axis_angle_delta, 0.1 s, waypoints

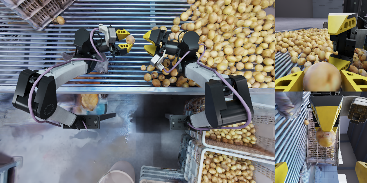R 366 -69 706, 28 96 -3, 4 2 100, 85. L 374 7 714, 20 -98 -2, -98 -20 2, 44. Camera 78 -64 1265, 12 6 -99, 0 -100 -6

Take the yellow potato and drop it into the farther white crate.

right position: -0.5 0.5 0.9; rotation: 0.44 -0.60 0.66 1.8; gripper: 8.5
left position: 0.2 0.1 0.0; rotation: 0.72 -0.18 0.67 0.5; gripper: 0.0
